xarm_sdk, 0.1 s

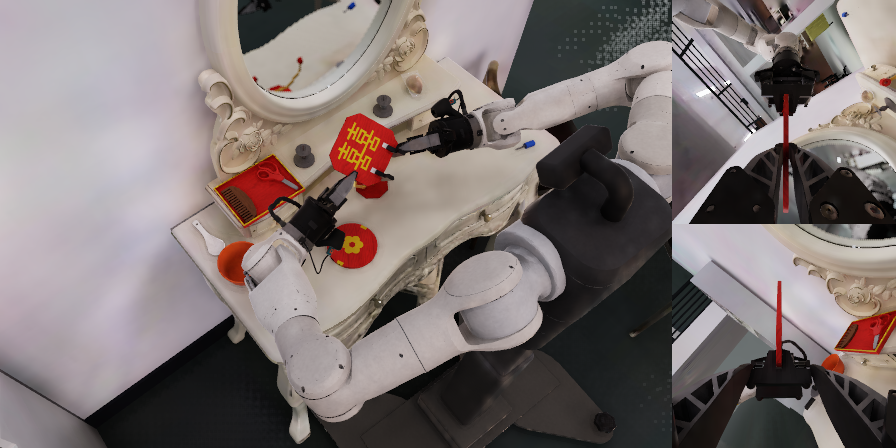R 376 32 420, 32 94 9, 59 -12 -80, 60. L 397 152 416, 14 -96 26, 59 -13 -80, 5. Camera -124 614 1357, 41 -33 -85, -63 -77 0
right.set_servo_cartesian([376.3, 31.9, 419.9, -83.6, -36.4, -22.6])
right.set_gripper_position(615)
left.set_servo_cartesian([396.8, 151.7, 415.9, -71.9, 33.2, -161.7])
left.set_gripper_position(50)

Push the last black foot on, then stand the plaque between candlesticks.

right.set_servo_cartesian([377.8, 32.5, 420.6, -83.5, -36.5, -22.9])
right.set_gripper_position(193)
left.set_servo_cartesian([396.7, 151.9, 416.2, -71.9, 33.2, -161.7])
left.set_gripper_position(0)
